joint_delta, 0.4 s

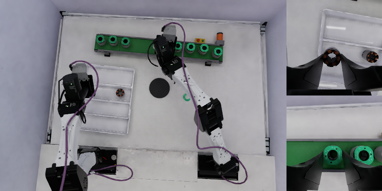R joints 33 147 128 -21 29 22, 580 -9 79, 83 -3 -56, -4 -100 0, 44. L joints 9 79 51 -23 3 3, 337 354 115, 64 6 -76, 10 -100 0, 43. Camera 159 77 1064, 15 1 -99, 5 -100 0

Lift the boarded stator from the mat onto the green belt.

R501500516483501501512 L496500500499500497457
